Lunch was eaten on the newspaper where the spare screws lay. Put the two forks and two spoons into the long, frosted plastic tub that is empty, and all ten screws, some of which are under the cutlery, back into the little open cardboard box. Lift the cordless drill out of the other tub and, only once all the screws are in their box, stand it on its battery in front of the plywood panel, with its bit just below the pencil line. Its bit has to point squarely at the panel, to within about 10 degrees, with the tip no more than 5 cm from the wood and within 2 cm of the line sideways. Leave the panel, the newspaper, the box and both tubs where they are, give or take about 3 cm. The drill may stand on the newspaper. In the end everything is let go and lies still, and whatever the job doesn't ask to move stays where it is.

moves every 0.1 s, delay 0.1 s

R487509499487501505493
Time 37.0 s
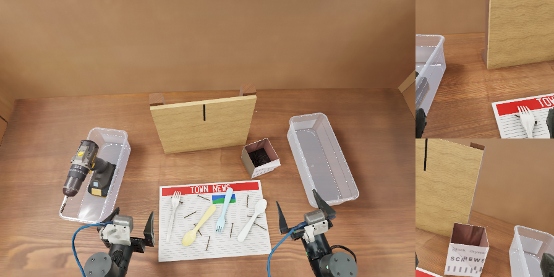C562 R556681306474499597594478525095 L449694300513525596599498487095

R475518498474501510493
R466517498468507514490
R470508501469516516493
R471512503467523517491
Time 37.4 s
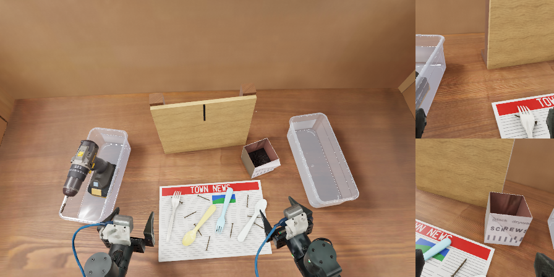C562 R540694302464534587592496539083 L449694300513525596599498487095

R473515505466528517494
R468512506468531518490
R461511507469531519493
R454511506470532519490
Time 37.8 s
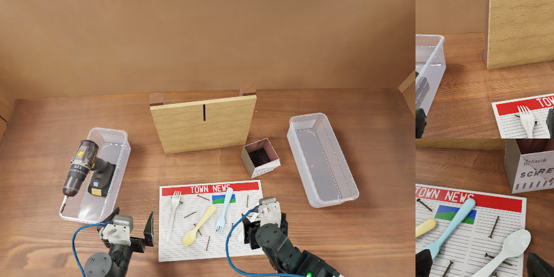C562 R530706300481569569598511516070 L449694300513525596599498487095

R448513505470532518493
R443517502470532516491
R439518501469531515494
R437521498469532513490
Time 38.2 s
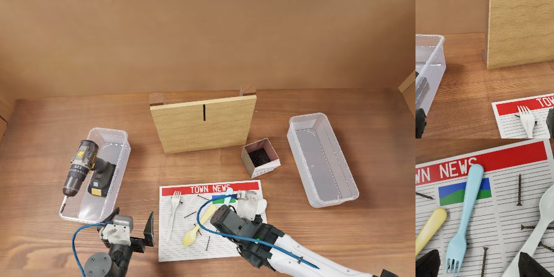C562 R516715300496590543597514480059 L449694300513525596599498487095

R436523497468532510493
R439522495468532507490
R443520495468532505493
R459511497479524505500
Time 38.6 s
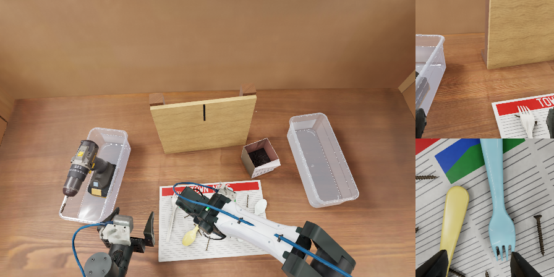C562 R500724298506599509586499448045 L449694300513525596599498487095

R472503500490515506500
R485496500497508505500
R489495503499505504500
R491496504500503503500
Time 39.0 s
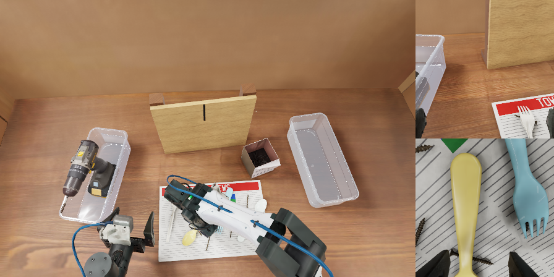C562 R495726297503600499579497439045 L449694300513525596599498487095

R492496504500502502500
R494498504
R497501502
R500502501
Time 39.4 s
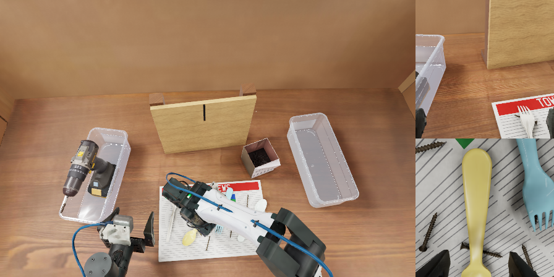C562 R493725298501600499578499438045 L449694300513525596599498487095

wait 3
R502502500
R504505499
R504506498500501500500
R507509497
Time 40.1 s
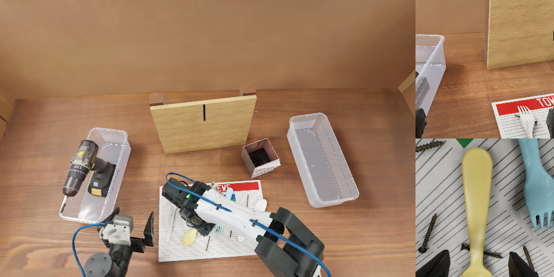C562 R493725298501600499578499438045 L449694300513525596599498487095

R509511496
R511511494
R511511495499502499500
R510512495
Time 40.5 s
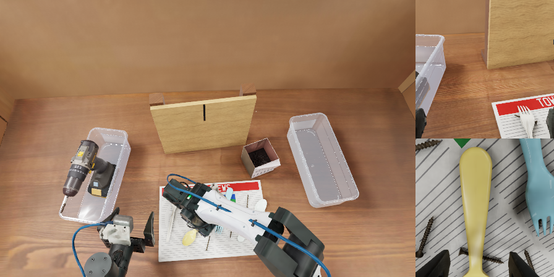C562 R493727298501600500578499437045 L449694300513525596599498487095

R510510496
R510510496
R509511496
R509511496
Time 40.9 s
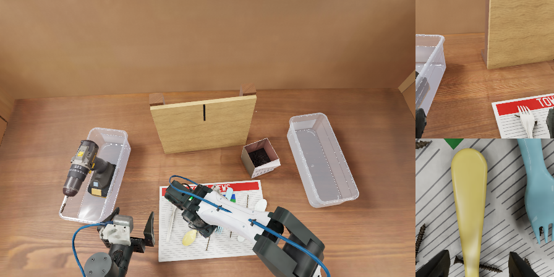C562 R494730297500600500577500437045 L449694300513525596599498487095

R508512496
R508513496
R509513495
R510515495498501497500
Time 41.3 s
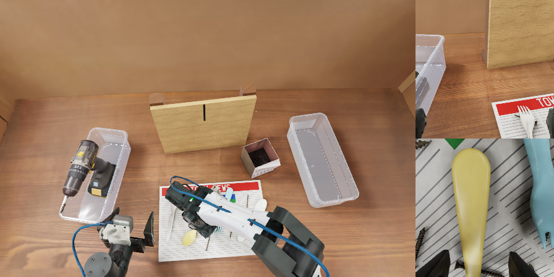C562 R494731298499600500577501437045 L449694300513525596599498487095

R509516495499501497500
R509515495
R510515495
R500500500500500500500
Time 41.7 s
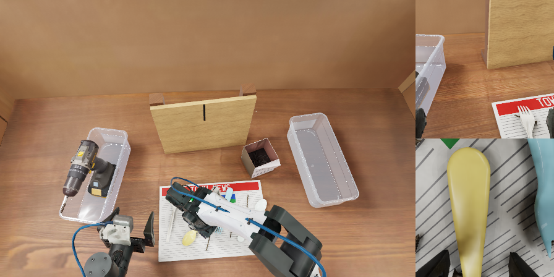C562 R493732298499600500577501436045 L449694300513525596599498487095

hold
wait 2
R499501501500500501460
R499502501500500500460
R500502500500500500479
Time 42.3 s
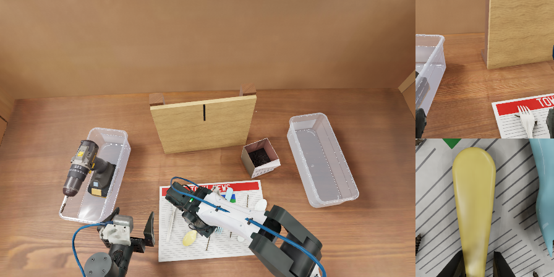C562 R493732298499600500577501436014 L449694300513525596599498487095

R501502500500500500487
R501502500500500500487
R501502500500500500487
R501502500
R501502499
R501502499
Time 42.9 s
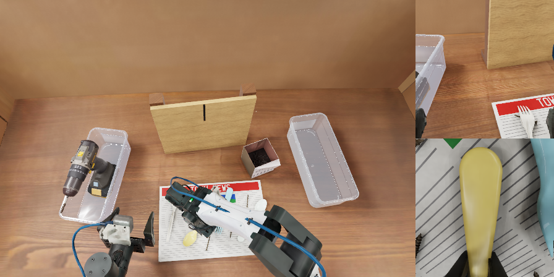C562 R493732298499600501577501436014 L449694300513525596599498487095

R502502499
R502502498
R503502498
R503502498
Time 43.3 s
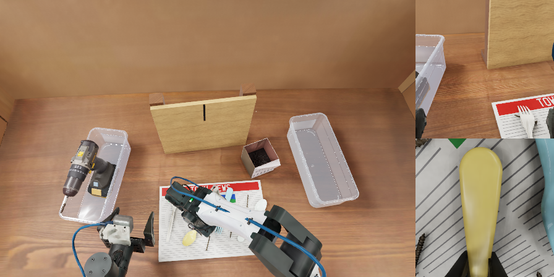C562 R493732298498600501577502436014 L449694300513525596599498487095

R503502498
R503502498
R503502498
R503502498
R504485500
R506467501
R517446508500496500490
R517425523504491505490
R525416533507486509490
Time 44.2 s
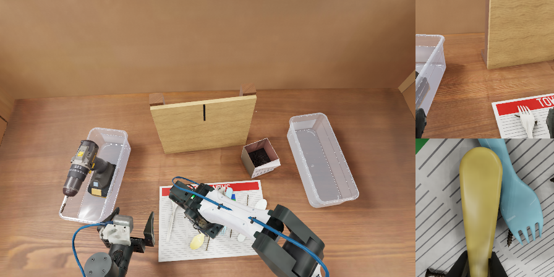C562 R502725297507600493577490437014 L449694300513525596599498487095

R534420534508481510490
R546433532507478507490
R552441531506476506490
R556452532506475505490
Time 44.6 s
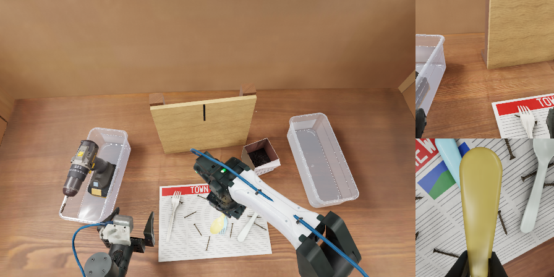C562 R518706306504600494585494447014 L449694300513525596599498487095

R560458533506474505490
R563467532506473505490
R565472533507472504490
R566474532507471504490
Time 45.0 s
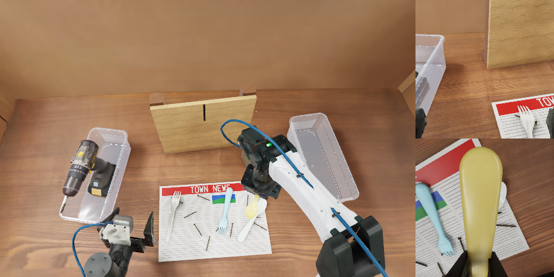C562 R542701316502600494592496462014 L449694300513525596599498487095

R566475532507471503490
R567477532507471502490
R568481532505470501490
R568491531503470500490
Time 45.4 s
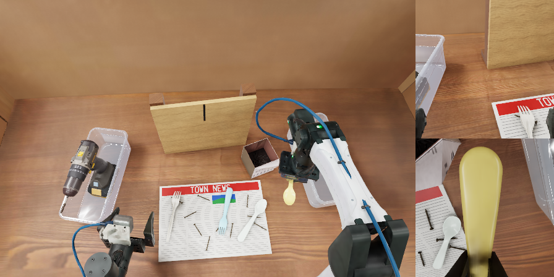C562 R566696325500600496598500480014 L449694300513525596599498487095

R568497532504471500490
R560516528504472500490
R552531525504473500490
R531549518503479499490
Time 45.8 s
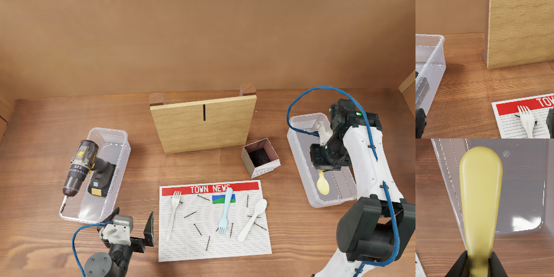C562 R588703335499600498600501501014 L449694300513525596599498487095

R515562508501485500490
R502558498498491500490
R499548495497494500490
R500524497499497500490
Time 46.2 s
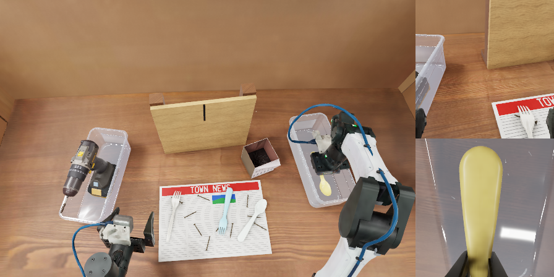C562 R591725336499600498599501512014 L449694300513525596599498487095

R500507500
R501497502
R501496503
R501496503
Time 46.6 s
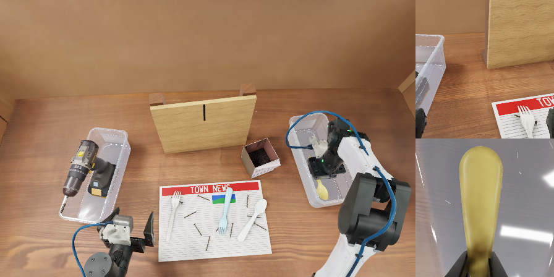C562 R591727336499600497599501513014 L449694300513525596599498487095

R501496503
R501496503
R501496503
R501496503
R501496503
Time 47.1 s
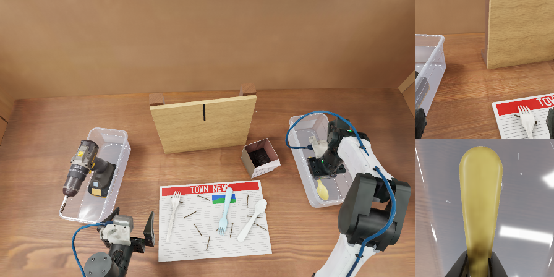C562 R591727336499600497599501514014 L449694300513525596599498487095

R501496503
R501496503
R501496503
R501496502
R501496503
R501496503
R501497503
R500497501
R500498501
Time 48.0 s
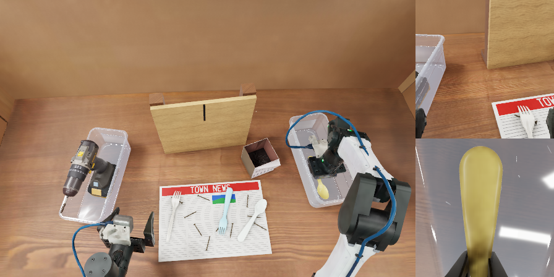C562 R591727336499600498599501514014 L449694300513525596599498487095

R500498501
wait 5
R500498500500500500514
R500498500500500500512
R500480500500500500509
R500462499
R500439502
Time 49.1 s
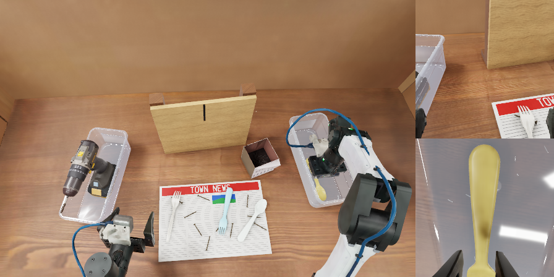C562 R591722335499600496599502514025 L449694300513525596599498487095

R500427504503500499500
R478443497503503499500
R456464489502505499500
R435495479499508500505
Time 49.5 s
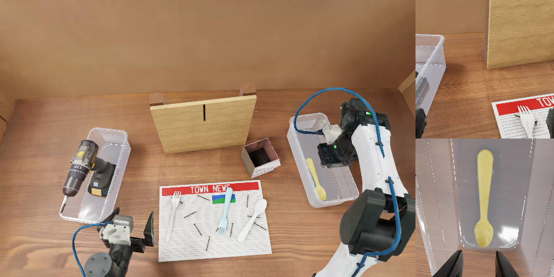C562 R587699336500600502599499513025 L449694300513525596599498487095

R425518472496510501505
R425533467494514501505
R427536466494516501500
R428534466495517501500
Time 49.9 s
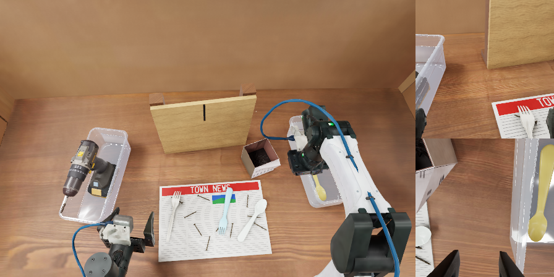C562 R562703328500600502600500508031 L449694300513525596599498487095

R430532466495517500500
R430532465495517500505
R431533465495518499505
R432534464495518498505
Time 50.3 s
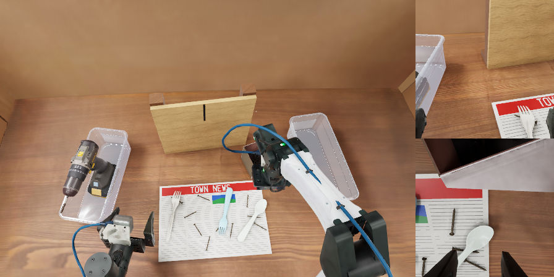C562 R536710320498600503600502499036 L449694300513525596599498487095

R434537464494519498500
R446545467492518496500
R459551470492518495500
R480541478493515495500
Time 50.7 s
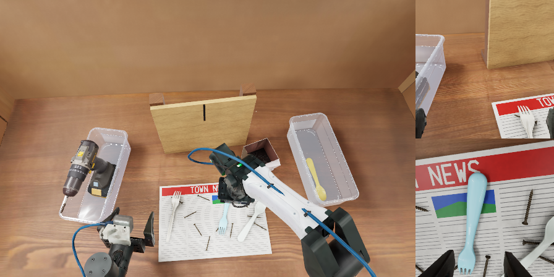C562 R514717313496600504599504487038 L449694300513525596599498487095

R497529483493511495500
R506522487494507494500
R507521488494504495500
R507521488494502495500
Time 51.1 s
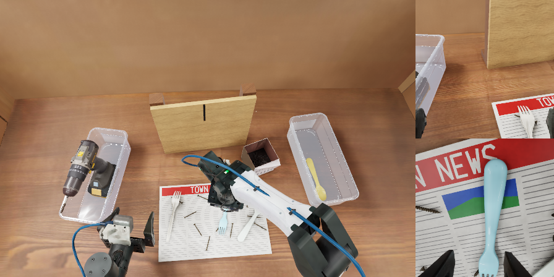C562 R511719312496600504598504479038 L449694300513525596599498487095

R507521488494501495500
R506518490495501495500
R503511493497500497500
R501504497
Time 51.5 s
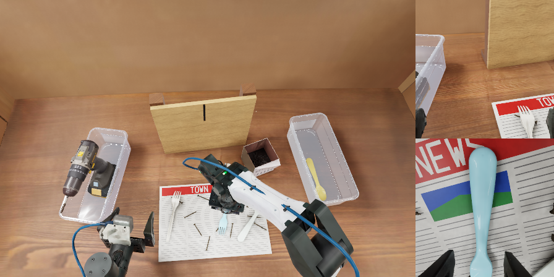C562 R513724309501600499597499477038 L449694300513525596599498487095

hold
hold
hold
R503514497
R505527494
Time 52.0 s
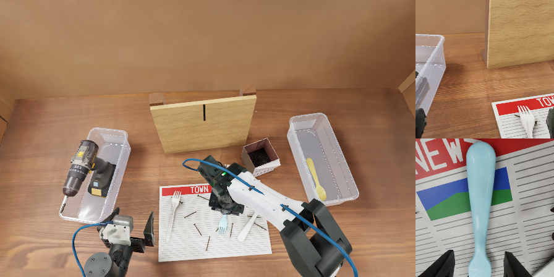C562 R513725309500600499597500478038 L449694300513525596599498487095

R506527493
R505520495
R501513500
R500512501
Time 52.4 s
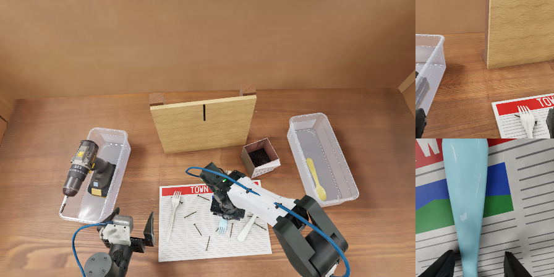C562 R514732307501600498597499478038 L449694300513525596599498487095

R501515501
R502520499
R503519498499499498462
R504519496498499498462
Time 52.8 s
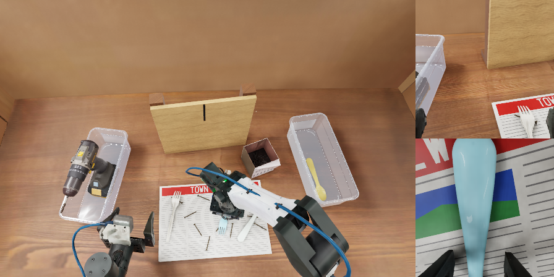C562 R513732309499600502597501478014 L449694300513525596599498487095

R505517495497500497486
R506516494497500497489
R505516494497500497489
R505516494497500497489
R505516494497500497490
R505516494497500497490
R505516494497500497490
R505516494497500497490
R506516494497500497490
R505516494497500497490
R505516494497500497490
R505516494497500497490
R504499496497500497490
R503481497497500497490
R511460498498498498490
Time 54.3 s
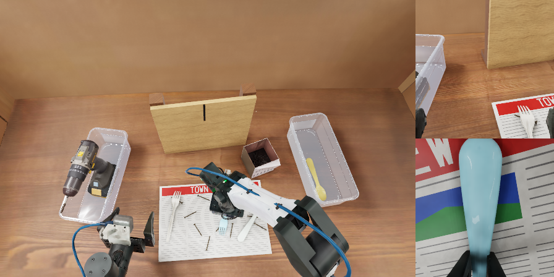C562 R515732306502600498597497478012 L449694300513525596599498487095

R513441507502497501490
R530438511506495505490
R547443512509493507490
R564454507507491506490
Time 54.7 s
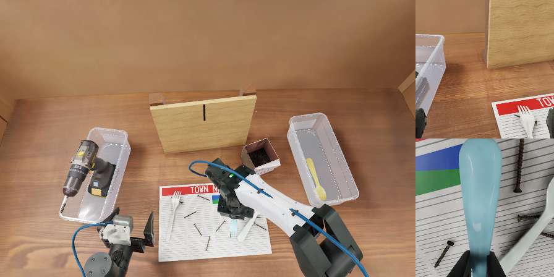C562 R524717306503600497598497480012 L449694300513525596599498487095

R573464498503488502490
R572468505502485501490
R570467513503484501490
R567467526503483502490
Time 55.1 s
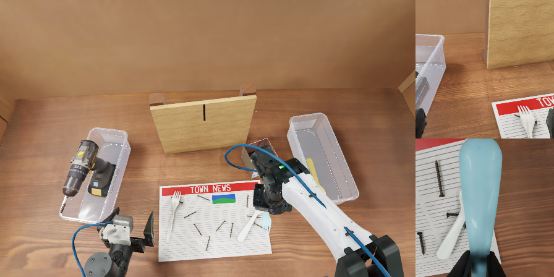C562 R549709305502600495599497485012 L449694300513525596599498487095

R563463538505482502490
R557461551507481502490
R555467553504481501490
R557477552503482501490
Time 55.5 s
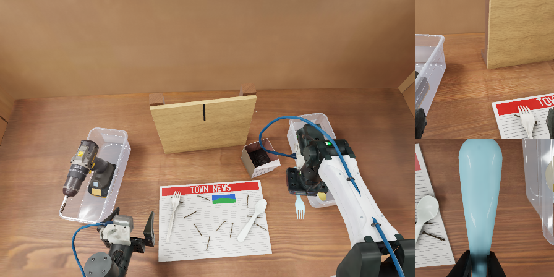C562 R569699318501600496600499496012 L449694300513525596599498487095

R561484551504483501490
R558509538504484501490
R553530527504485500490
R534551514502488500490
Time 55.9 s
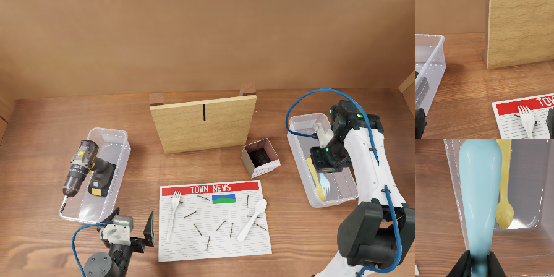C562 R588702333500600499600500507012 L449694300513525596599498487095

R518564503499491501490
R506561494497494502490
R504550493497497502490
R504525495
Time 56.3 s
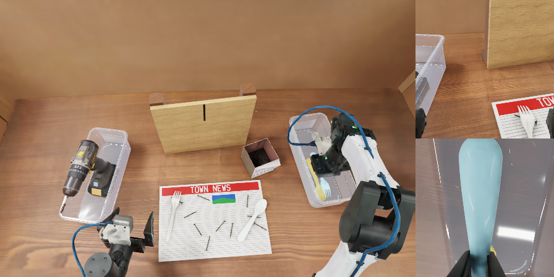C562 R591723334501600498599500514012 L449694300513525596599498487095

R505508498
R505500499
R506498501
R506498500
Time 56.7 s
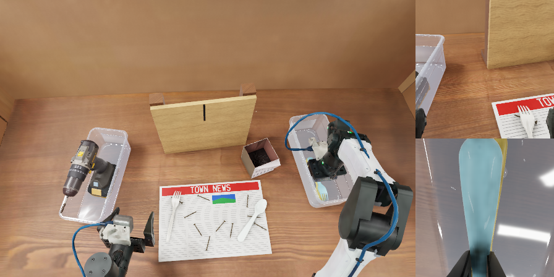C562 R591725333500600497599500515012 L449694300513525596599498487095

R505498500
R504498501
R502498501
R501498501
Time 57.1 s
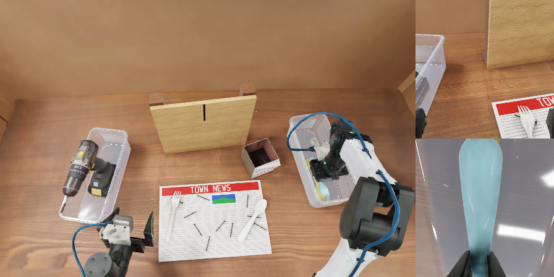C562 R592725333500600497599500514012 L449694300513525596599498487095

R500498502
R499498502
R499499502
R499499502
R499499502
R499499502
R499499502
R500499501
R500499501
hold
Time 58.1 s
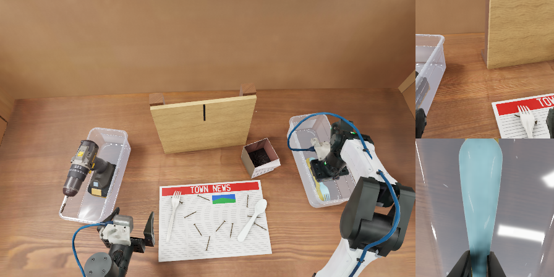C562 R592725333500600498599501515012 L449694300513525596599498487095

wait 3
R500499501501500500514 L488493499499493500500
R500498501500500500512 L476486498498487500500
R500481500500500500509 L460473497499481500500
R500463500 L449459497502479500500
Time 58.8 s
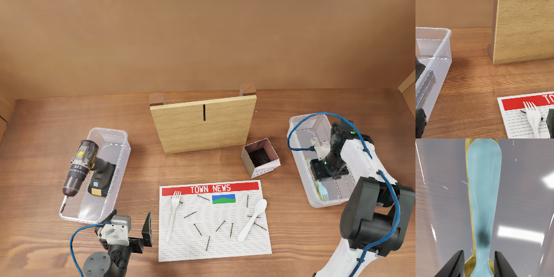C562 R592725333499600497599501515023 L442694299503528596600498498095

R500439504 L454460497503480501500
R500422508505500498500 L466467497503484501500
R479430505507502498500 L484477499503492501500
R458447500506503498500 L490483499503495501500
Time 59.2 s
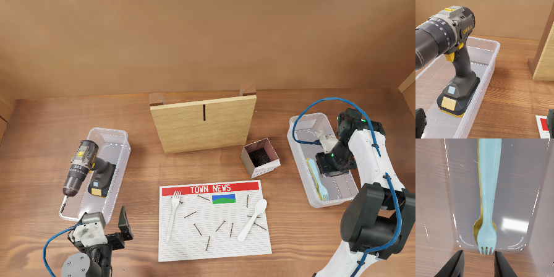C562 R592706333499600496599501514023 L429685298483527595598497518095

R436477491502505499500 L495486500502497501500
R426497490500506499500 L496486500502498501500
R424510482498509500500 L497486500503498501500
R425516480497510500500 L498487500503499501500
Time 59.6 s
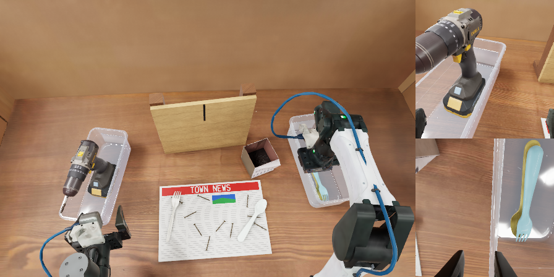C562 R569702330500600497599500514023 L428685298481527595598498520095

R426516479497511500506 L498490500
R426514479498512500506 L499493500
R427514478498513500505 L499496500
R427515478498513499500
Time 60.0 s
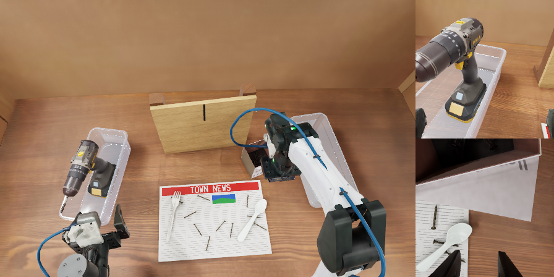C562 R544706325500600496600501509029 L428682298481525595598498520095

R428518478497513499500
R428523478495512498500
R428525480495512498500
R425521485497512499500
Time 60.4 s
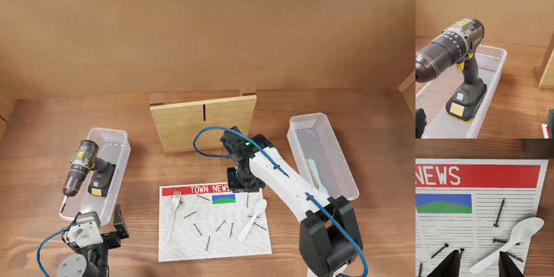C562 R519712317501600492600499503030 L428682298480525595598498521095

R424518487499512500505
R424518486499512499505
R425519485498512499500
R425520483497511499500
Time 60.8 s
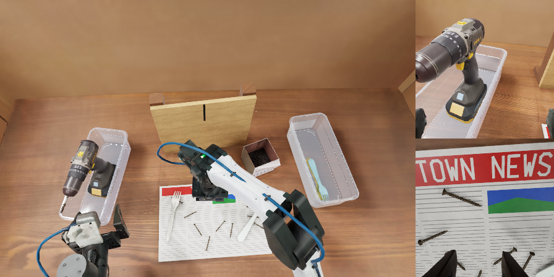C562 R493718314499600493600501496035 L428682298480525595598498521095

R430520482497511498500
R433520483497510498500
R457514488498508498500
R479510493499506498500
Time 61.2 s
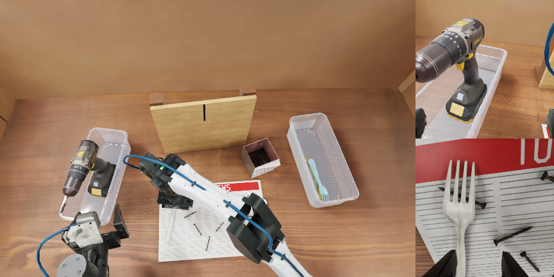C562 R471723309498599490599500489035 L428682298480525595598498521095

R495504496500504498500
R498503498500503498500
R500504499
R500505499
